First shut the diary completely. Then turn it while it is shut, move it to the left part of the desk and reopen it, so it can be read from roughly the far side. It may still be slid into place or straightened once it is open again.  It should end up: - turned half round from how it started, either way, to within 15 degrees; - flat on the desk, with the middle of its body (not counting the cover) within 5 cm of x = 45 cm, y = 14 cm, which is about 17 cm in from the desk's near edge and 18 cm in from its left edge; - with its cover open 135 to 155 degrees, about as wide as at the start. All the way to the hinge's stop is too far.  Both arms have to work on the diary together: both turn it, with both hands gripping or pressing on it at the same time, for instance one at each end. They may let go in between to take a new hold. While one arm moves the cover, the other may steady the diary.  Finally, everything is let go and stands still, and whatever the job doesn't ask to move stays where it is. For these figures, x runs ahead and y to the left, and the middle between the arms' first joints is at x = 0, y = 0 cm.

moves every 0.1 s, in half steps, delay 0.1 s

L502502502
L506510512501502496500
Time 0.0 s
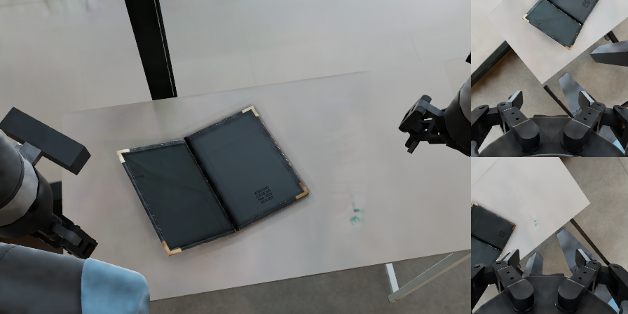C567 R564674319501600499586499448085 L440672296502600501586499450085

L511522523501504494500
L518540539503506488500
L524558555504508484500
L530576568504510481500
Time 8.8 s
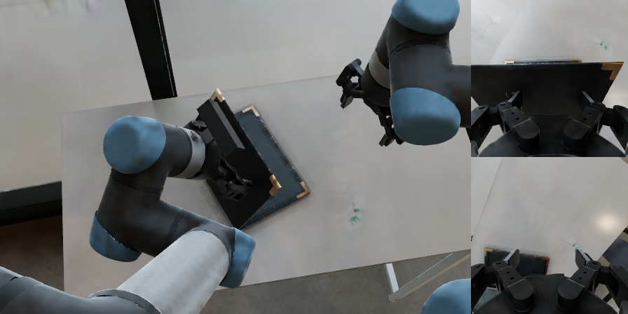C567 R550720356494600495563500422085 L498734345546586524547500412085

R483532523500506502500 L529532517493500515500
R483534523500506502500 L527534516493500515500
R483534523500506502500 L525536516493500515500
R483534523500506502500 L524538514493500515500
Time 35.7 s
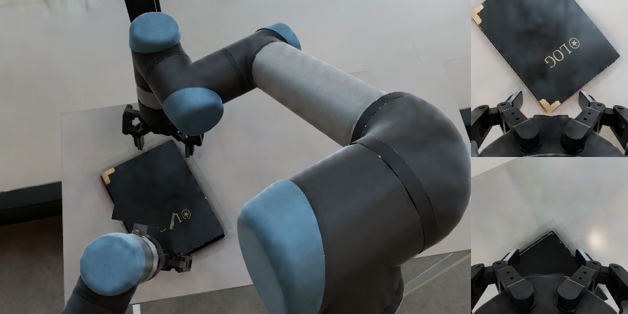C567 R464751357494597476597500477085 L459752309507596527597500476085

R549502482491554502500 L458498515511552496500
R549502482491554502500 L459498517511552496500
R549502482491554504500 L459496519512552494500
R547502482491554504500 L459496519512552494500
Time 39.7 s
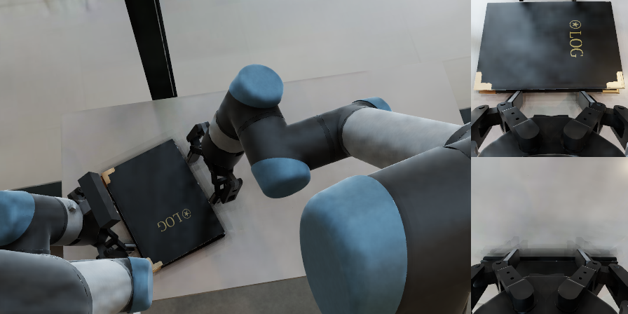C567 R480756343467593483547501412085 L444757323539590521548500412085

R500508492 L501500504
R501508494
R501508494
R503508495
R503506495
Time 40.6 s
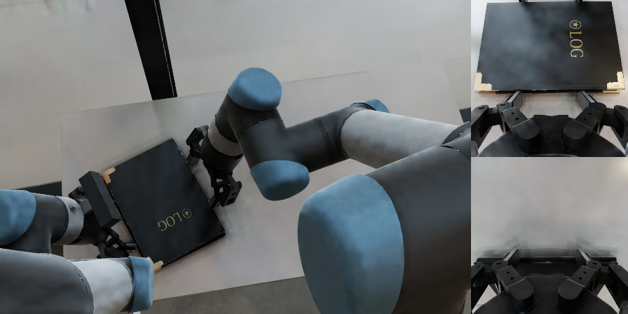C567 R480757342467593482547500412085 L445757323539590521548500412085

hold
L505500503
L509500504
L509498504500500498500
L507498504503500497500
L506494501504500491500
L506492501507500485500
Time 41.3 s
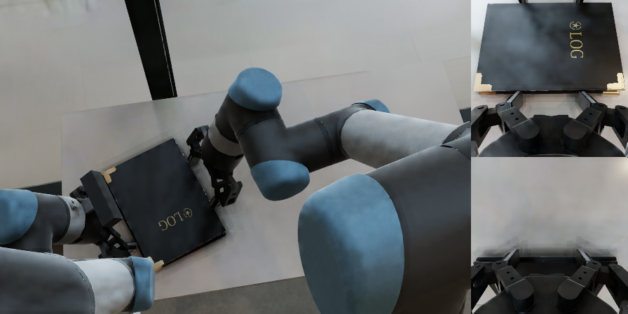C567 R480757342468593482547500412085 L445757324539590521548500412085

L506486501511500478500
L506480501514502473500
L509474504520502466500
L511468507521502462500
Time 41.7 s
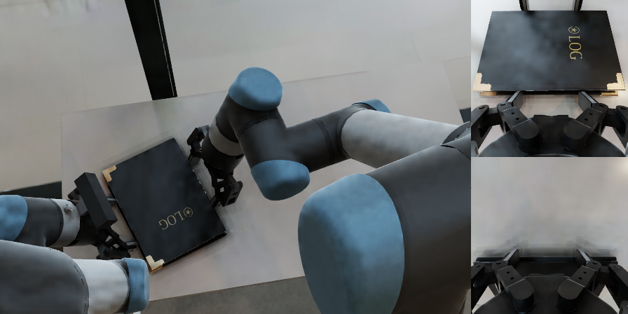C567 R480757342468593482547500412085 L446756324547585525548499412085

L517462508521500464500
L520460511518500467500
L524458514514500474500
L526460514512500482500
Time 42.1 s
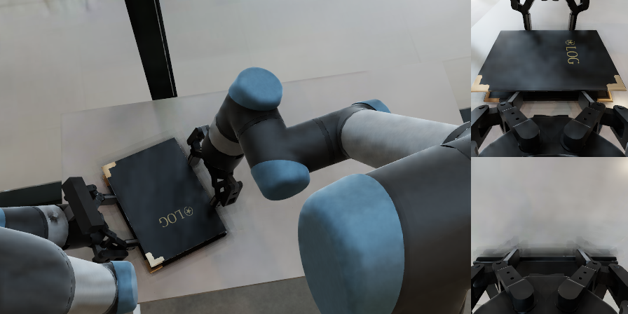C567 R480757342467593482547500412085 L448752325559575531547499412085

L524460514509500490500
L524458514506500493500
L522456513
L522452513
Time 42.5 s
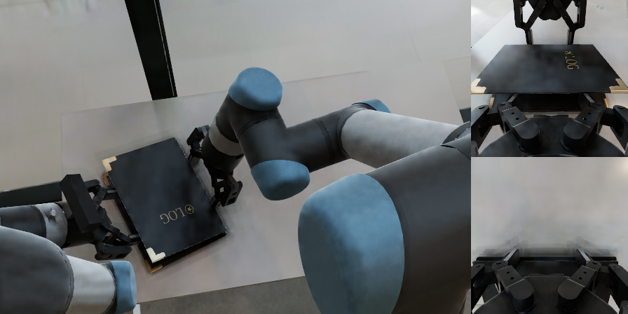C567 R480757342467593482547500412085 L451748327562571533547500412085

L520452513
L520452513
R517488508 L525446516
R536476514 L532438520
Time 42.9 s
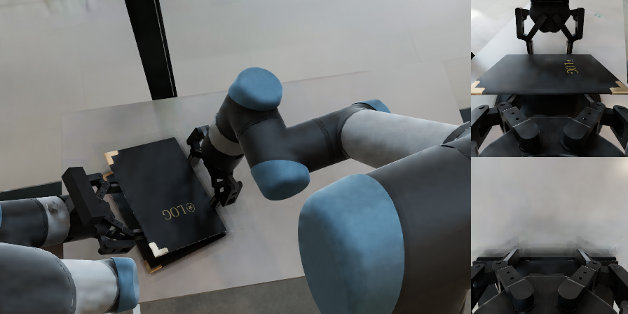C567 R480757342467593482547500412085 L453743328563571533547499412085

R555464521 L542432524
R568458524 L549428528
R576454526 L556430531
R580454526 L560434534
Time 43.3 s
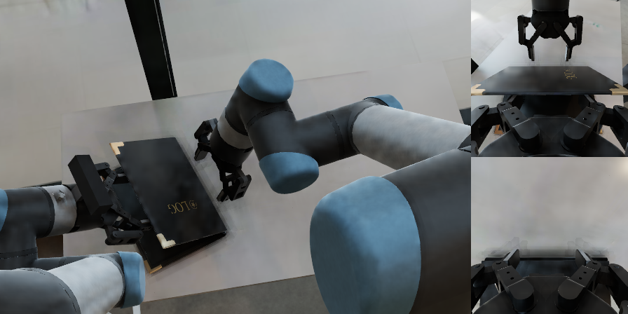C567 R484753344467593482547500412085 L458736330563571533547499412085

R575458523 L558446534
R565464521 L553456530
R558470517 L547466527
R550474515 L542472524
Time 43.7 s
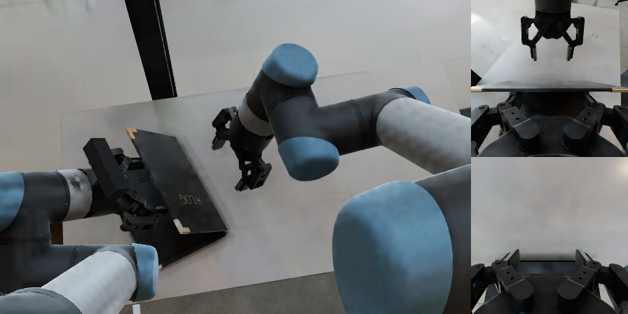C567 R493747347467593482547500412085 L465730334563571533547499412085

R548476515 L542476524
R546478513 L540480523
R546478515 L541482526
R546478515 L539484525
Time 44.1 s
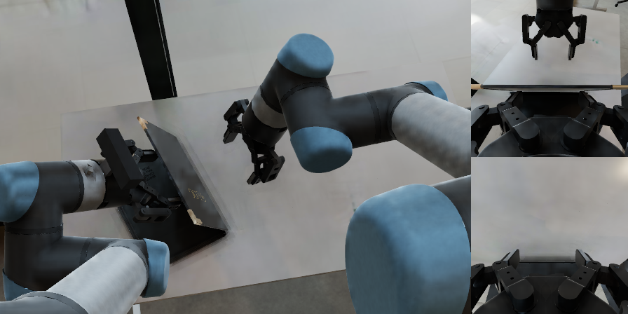C567 R498744349467593482547500412085 L469728336563571533547499412085

R546478515 L541486526
R546476515 L542490524
R545476517 L542494524
R544476516 L540496523
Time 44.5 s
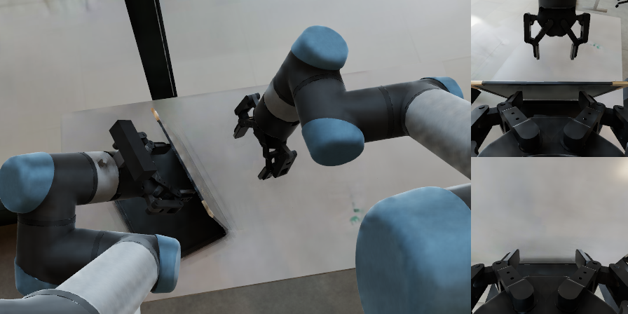C567 R503742350467593482547500412085 L474727339563571533547500412085

R544476516 L540498523
R545476518 L542502524
R545474518 L542504524
R545474518 L540506523
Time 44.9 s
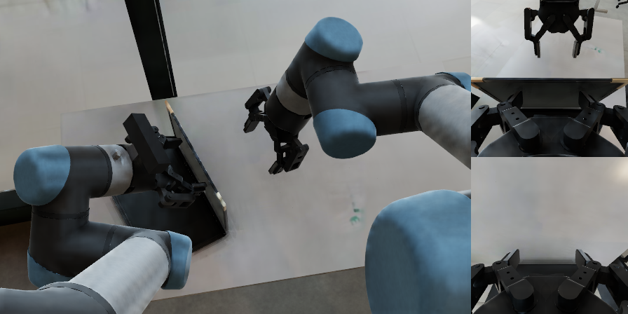C567 R508738352467593482547500412085 L480727342563571533547500412085

R545474518 L540508523
R545474518 L540510523
R545474517 L540512523
R544476516 L538514523
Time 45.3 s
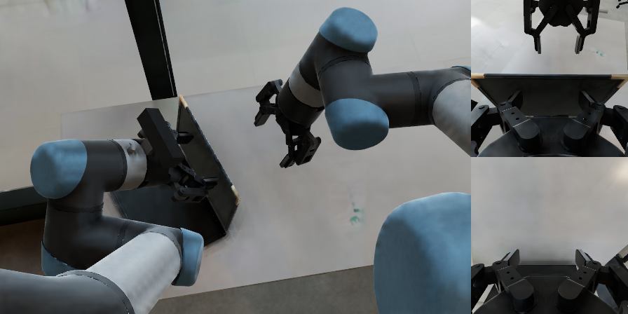C567 R513735354467593482547500412085 L485728345563571533547500412085

R544476516 L538516521
R543476518 L536518521
R545476518 L536520521
R543476518 L534522520
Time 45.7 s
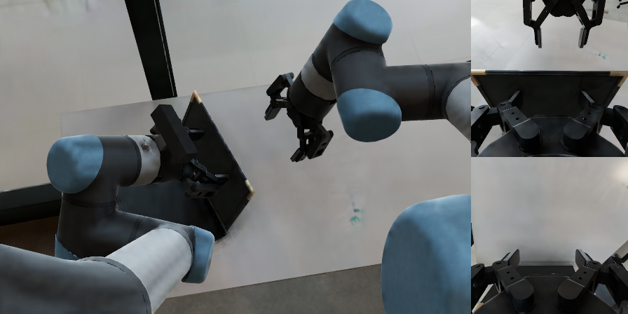C567 R517733355467593482547500412085 L488730347563571533547500412085

R536480514 L527516516
R534482514 L526518514
R532482511 L522518513
R532484511 L522518513
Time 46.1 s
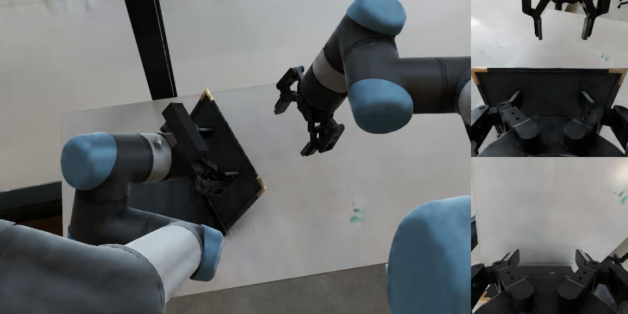C567 R521730357467593482547500412085 L492732349563571533547500412085

R530484511 L520518513
R530484511 L520518513
R528486513 L518516510
R524488510 L514514509
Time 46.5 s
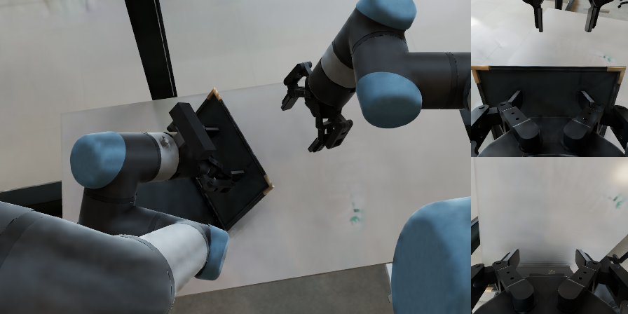C567 R524728358467593482547500412085 L495735350563571533547500412085

R523490509 L512512509
R521490509 L511512507
R521490509 L509512506
R519490508 L509512506
